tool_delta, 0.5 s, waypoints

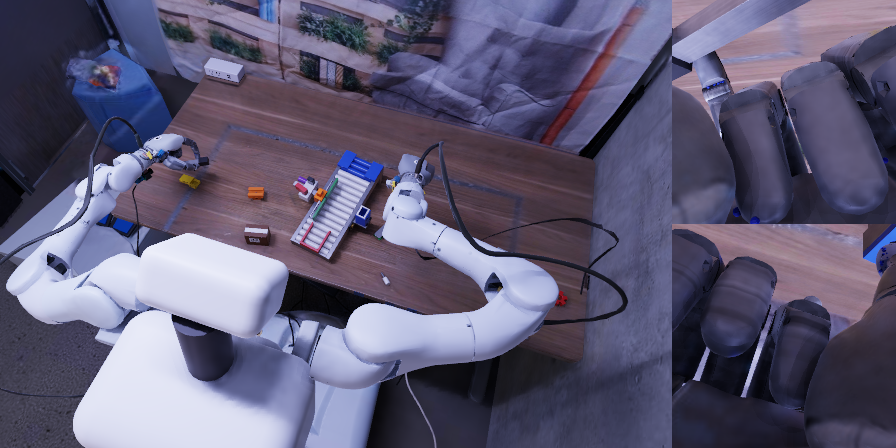R 171 1004 749, -8 96 28, -67 16 -72, 45, tips -54 -136 241, -50 -191 241, -19 -136 143, 4 -133 146, 21 -137 140. L -431 1101 884, 31 95 8, -10 -5 99, 14, tips -77 154 214, -77 178 215, -35 142 113, -14 142 110, 7 145 107. Camera 1221, 0 86 51, 100 0 0

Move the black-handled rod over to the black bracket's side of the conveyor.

R500500500500500500502t500500500m500500500 L443482500502499508486i500500500m500500500
